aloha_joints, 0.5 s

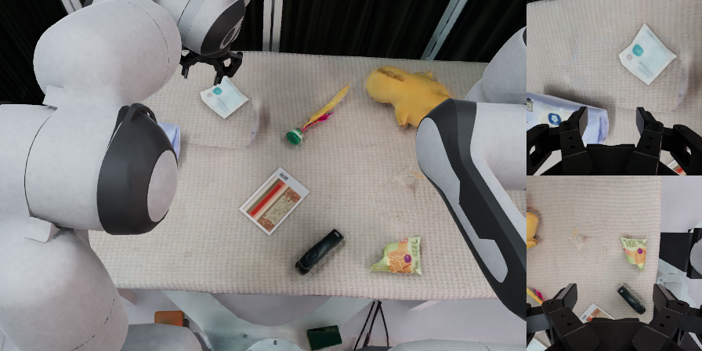R joints -1 -40 1 -154 0 112 44, 328 -253 313, -2 -1 -100, -100 -1 2, 85. L joints 6 18 -18 -113 23 123 -66, 581 190 186, -3 25 -97, -7 -97 -25, 55. Camera -8 52 1058, 39 0 -92, 4 -100 2
[0.110, 0.313, -0.308, -1.977, 0.401, 2.150, -1.158, 0.64, -0.015, -0.698, 0.013, -2.680, -0.003, 1.962, 0.768, 1.00]

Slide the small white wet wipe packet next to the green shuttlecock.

[0.004, 0.553, -0.223, -1.738, 0.444, 2.060, -1.492, 0.65, -0.015, -0.698, 0.013, -2.680, -0.003, 1.962, 0.768, 1.00]
